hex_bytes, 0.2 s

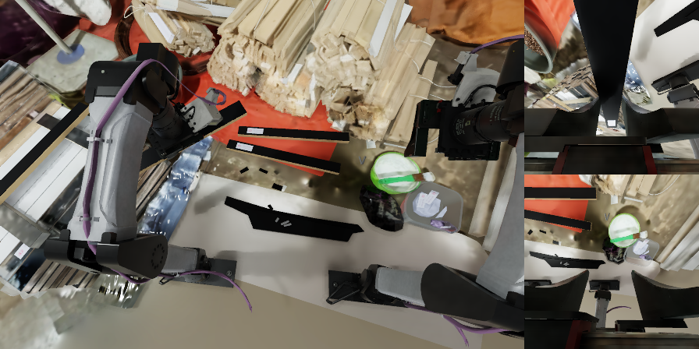R 333 434 237, 5 89 45, 99 0 -11, 87. L -253 468 286, -12 97 23, 51 26 -82, 40. Camera 749, -5 91 41, 100 5 0

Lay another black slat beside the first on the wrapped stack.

8008008008008008000005726D78398297916BCFFF
